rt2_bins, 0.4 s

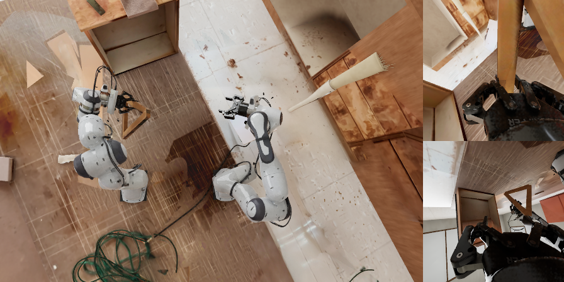R 412 -230 427, 34 79 -51, -87 47 16, 88. L 449 275 256, -1 -85 -52, -90 23 -37, 42. Camera -7 0 1842, 15 -12 -98, -1 -99 12

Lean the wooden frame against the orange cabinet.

0 110 162 133 130 125 159 1 132 83 141 108 127 120 252
